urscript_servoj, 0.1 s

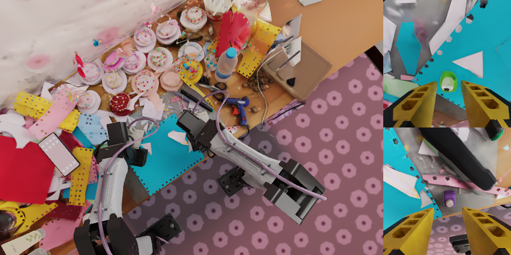R joints 17 79 40 -51 0 35, 185 -150 50, -1 1 -100, -31 -95 0, 49. L joints -22 107 62 -45 0 23, 289 94 20, -1 0 -100, -71 -71 0, 42. Camera 182 -89 899, 8 -6 -99, -57 -82 0
servoj([0.3021, 1.3719, 0.6929, -0.8951, -0.0054, 0.6172]) # right
rq_move(124) # right
servoj([-0.3820, 1.8717, 1.0839, -0.7903, 0.0028, 0.4047]) # left
rq_move(140) # left

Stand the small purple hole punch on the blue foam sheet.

servoj([0.2989, 1.3794, 0.6954, -0.8995, -0.0044, 0.6127]) # right
rq_move(125) # right
servoj([-0.3833, 1.8673, 1.0879, -0.8013, -0.0007, 0.4003]) # left
